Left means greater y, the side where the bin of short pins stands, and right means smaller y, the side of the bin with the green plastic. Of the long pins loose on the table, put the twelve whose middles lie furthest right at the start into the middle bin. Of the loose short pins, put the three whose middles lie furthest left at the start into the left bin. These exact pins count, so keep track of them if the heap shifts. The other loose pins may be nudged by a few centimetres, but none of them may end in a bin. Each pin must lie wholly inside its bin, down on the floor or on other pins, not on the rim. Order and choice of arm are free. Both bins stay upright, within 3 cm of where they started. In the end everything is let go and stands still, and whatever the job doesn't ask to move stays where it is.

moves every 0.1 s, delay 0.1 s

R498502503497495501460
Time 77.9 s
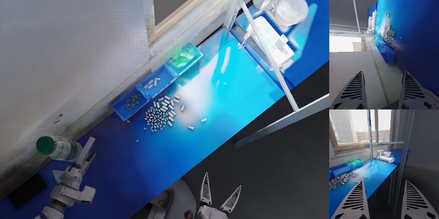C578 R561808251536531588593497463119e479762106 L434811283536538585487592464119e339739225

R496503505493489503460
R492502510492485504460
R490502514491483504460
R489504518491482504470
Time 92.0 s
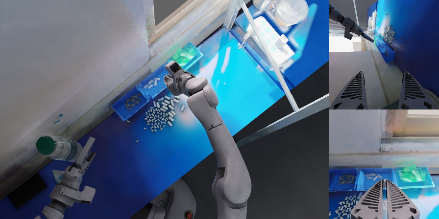C578 R504830363466582546579498561010e544751242 L434811283536538585487592464119e339739225

R486540510
R491529505501500501490
R492518503
R496509502
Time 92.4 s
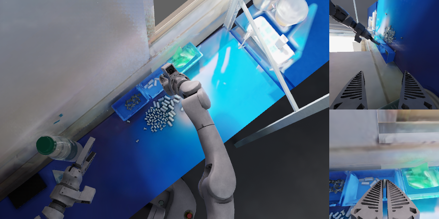C578 R500843366466580548580498560010e537757242 L434811283536538585487592464119e339739225

R497502500
R498500499
hold
hold
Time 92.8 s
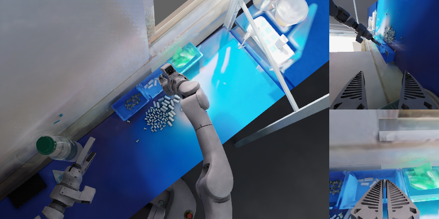C578 R500843366465580548580498561010e535758242 L434811283536538585487592464119e339739225

hold
hold
R500496499499500501525
R501492498499500501525
R506476495500501500520
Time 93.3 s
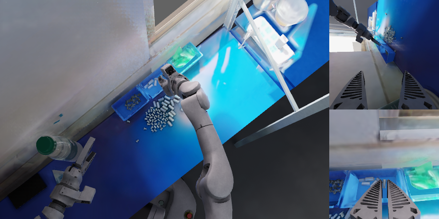C578 R500843366465581547579499561023e537758242 L434811283536538585487592464119e339739225

R509462491499501499500
R523461478496503498500
R533463468494505497500
R542477460493506495500
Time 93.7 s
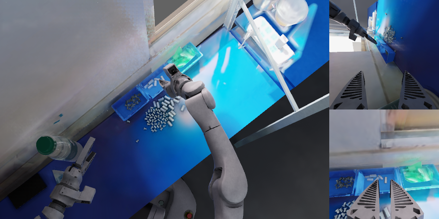C578 R506830356468584544581500558034e548753239 L434811283536538585487592464119e339739225

R545487457493506495500
R545497454493506496500
R545503453493506496500
R544509451492506496500
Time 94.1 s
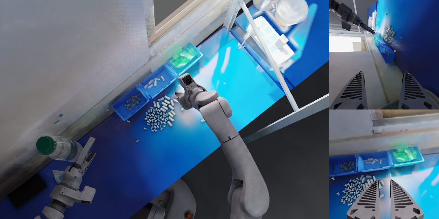C578 R524826339477589539586500551034e561751232 L434811283536538585487592464119e339739225

R543511451491506496500
R542516453491506496500
R546512460493507496500
R537516468495506496500
